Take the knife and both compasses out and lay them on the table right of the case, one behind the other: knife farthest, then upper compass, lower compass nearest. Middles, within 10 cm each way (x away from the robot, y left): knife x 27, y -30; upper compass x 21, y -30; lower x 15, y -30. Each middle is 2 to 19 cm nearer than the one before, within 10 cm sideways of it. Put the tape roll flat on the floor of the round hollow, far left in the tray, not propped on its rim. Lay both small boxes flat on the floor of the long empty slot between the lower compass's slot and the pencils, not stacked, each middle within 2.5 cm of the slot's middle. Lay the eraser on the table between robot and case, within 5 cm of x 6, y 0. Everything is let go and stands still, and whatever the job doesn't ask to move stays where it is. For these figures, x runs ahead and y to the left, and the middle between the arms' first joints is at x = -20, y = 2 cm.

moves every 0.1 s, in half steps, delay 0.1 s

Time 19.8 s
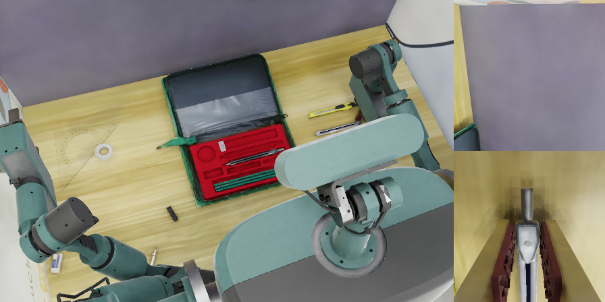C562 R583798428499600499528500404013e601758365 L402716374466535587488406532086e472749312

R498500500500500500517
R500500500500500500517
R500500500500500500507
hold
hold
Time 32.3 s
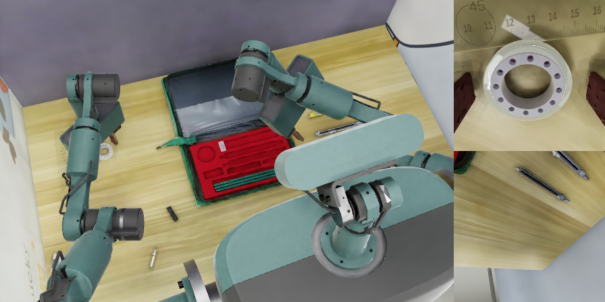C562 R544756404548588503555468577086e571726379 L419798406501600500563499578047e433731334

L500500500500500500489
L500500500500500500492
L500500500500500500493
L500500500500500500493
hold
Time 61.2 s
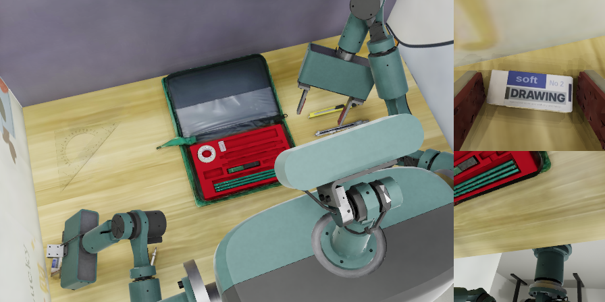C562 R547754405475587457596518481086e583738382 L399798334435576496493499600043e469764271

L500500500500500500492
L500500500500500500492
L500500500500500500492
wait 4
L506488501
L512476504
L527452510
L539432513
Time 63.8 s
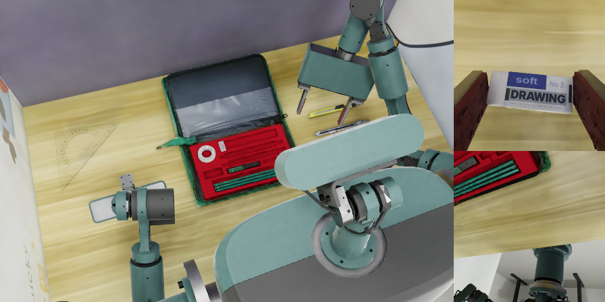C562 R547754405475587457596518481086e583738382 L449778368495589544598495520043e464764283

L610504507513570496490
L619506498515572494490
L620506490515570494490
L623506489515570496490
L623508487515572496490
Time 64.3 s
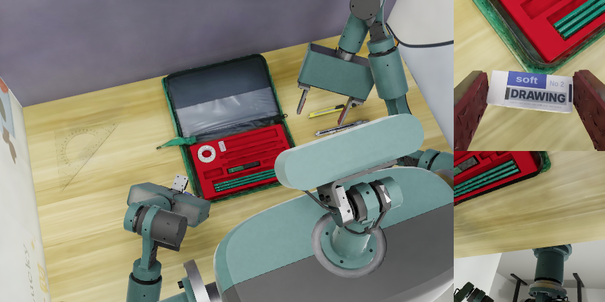C562 R547754405475587457596518481086e583738382 L481779367531582548588493453043e457767278

L619506488515570496490
L617504488515568496490
L588510492513556496490e493496523
L563518495508544497490e497496522
L539542497504522499490
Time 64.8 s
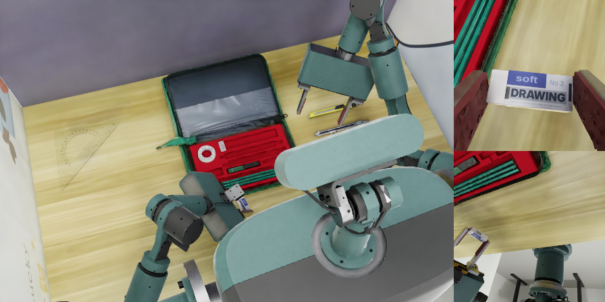C562 R547754405475587457596518481086e583738382 L508783364557576531548499412043e451767280

L520562499
L508564497
L502550500
L500536500e510502483
L500520498e514500488
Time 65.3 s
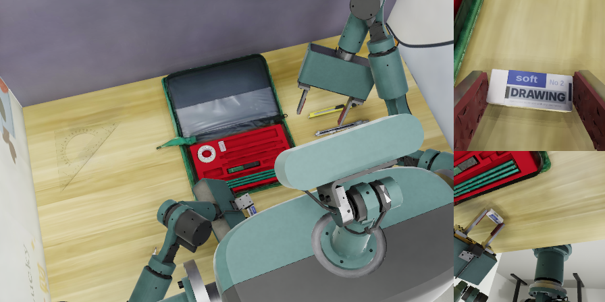C562 R547754405475587457596518481086e583738382 L511796364558576530545500411043e451768277

L500508498
hold
hold
hold
L500500500500500500514
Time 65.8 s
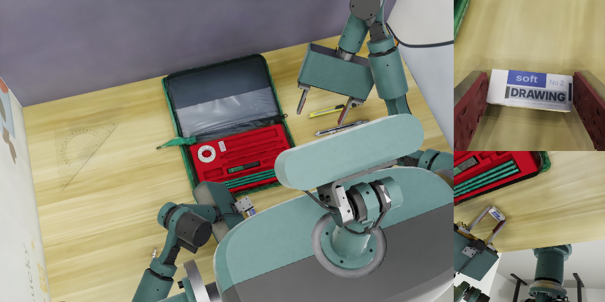C562 R547754405475587457596518481086e583738382 L512797364559575530545500411043e452768276

L500500500500500500510
hold
hold
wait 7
L500486500
L500472500
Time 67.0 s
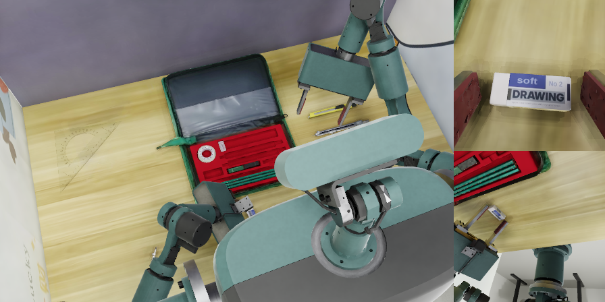C562 R547754405475587457596518481086e583738382 L511796364559575529545500411053e451767278

L484446514500500500533
L466424526500500500533
L448418541500500500519
L434420554
L439428550
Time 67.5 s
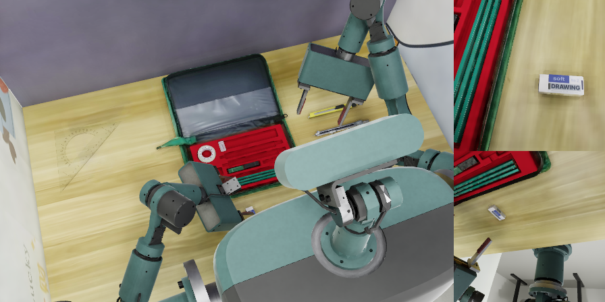C562 R547754405475587457596518481086e583738382 L501778372558576529545500411086e449765289

L448438541
L466458528
L481474518
L491490507
L498498502
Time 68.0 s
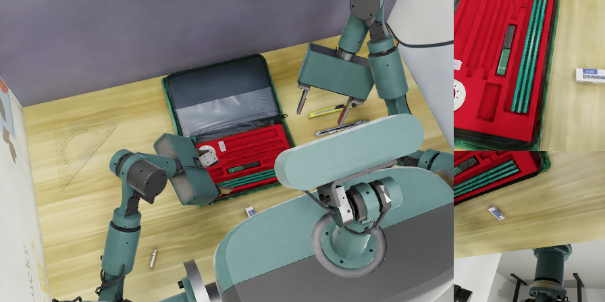C562 R547754405475587457596518481086e583738382 L493768378558575530545501411086e445761300

hold
hold
hold
hold
hold
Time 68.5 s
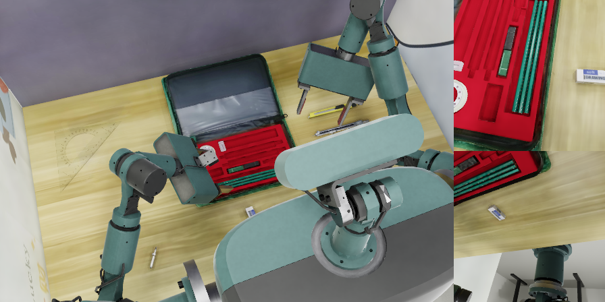C562 R547754405475587457596518481086e583738382 L493768378558575530545501411086e445761301

hold
hold
hold
hold
hold
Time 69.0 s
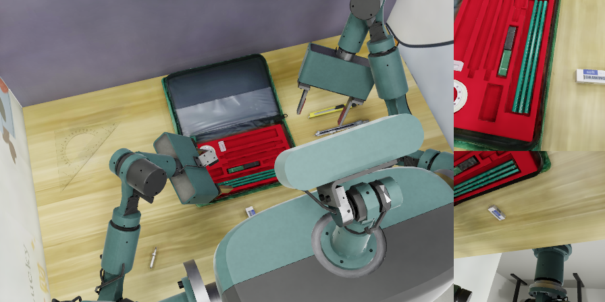C562 R547754405475587457596518481086e583738382 L493768378558575530545501411086e445761301

hold
hold
hold
hold
hold
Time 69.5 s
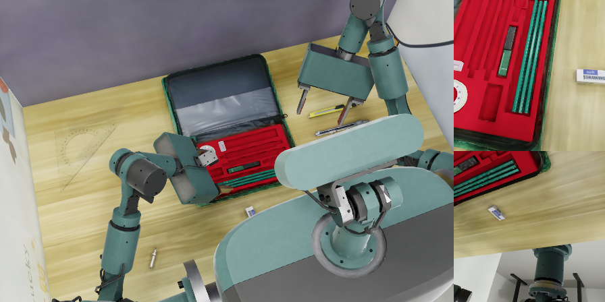C562 R547754405475587457596518481086e583738382 L493768378558575530545501411086e445761301

done
